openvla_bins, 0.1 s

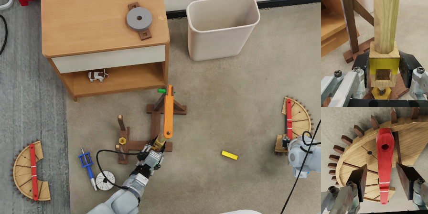R 524 125 1455, 18 -13 97, -98 -5 18, 42. L 0 125 1370, 41 -68 61, 84 55 5, 34. Camera 1443, 0 -34 -94

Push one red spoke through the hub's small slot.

128 128 128 128 128 128 0 128 128 128 128 128 128 0
